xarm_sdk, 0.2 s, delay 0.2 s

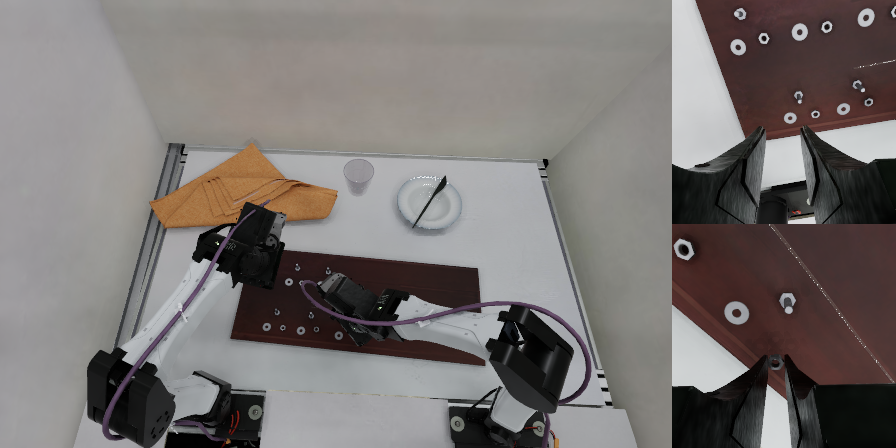R 181 4 43, 27 28 -92, 73 -68 1, 12. L 257 216 149, 40 -9 -91, -21 -98 0, 32. Camera -102 37 995, 51 3 -86, 5 -100 0
right.set_servo_cartesian([181.4, 3.6, 42.9, 179.4, -22.8, 47.3])
right.set_gripper_position(111)
left.set_servo_cartesian([256.5, 215.8, 149.4, 179.9, -24.0, -12.1])
left.set_gripper_position(282)

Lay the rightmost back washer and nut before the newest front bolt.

right.set_servo_cartesian([185.5, 13.4, 30.7, 179.4, -25.1, 48.4])
right.set_gripper_position(0)
left.set_servo_cartesian([255.1, 226.6, 166.0, 179.4, -24.1, -12.2])
left.set_gripper_position(287)
